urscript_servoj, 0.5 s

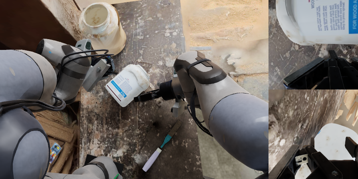R joints 54 35 -16 -120 99 114 -77, 348 210 60, -32 84 -44, -42 29 86, 61. L joints 10 8 6 -146 -57 143 14, 442 347 68, 18 -46 -87, -74 52 -43, 1. Camera 206 91 861, 21 18 -96, 23 -96 -13
servoj([0.9368, 0.6047, -0.2785, -2.1009, 1.7364, 1.9881, -1.3429]) # right
rq_move(77) # right
servoj([0.1670, 0.1342, 0.0992, -2.5516, -0.9907, 2.4950, 0.2379]) # left
rq_move(253) # left

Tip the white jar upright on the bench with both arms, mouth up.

servoj([0.9373, 0.6303, -0.2743, -2.0453, 1.7321, 1.9958, -1.2999]) # right
rq_move(79) # right
servoj([0.1481, 0.0820, 0.0825, -2.6135, -1.0164, 2.5226, 0.2367]) # left
rq_move(255) # left
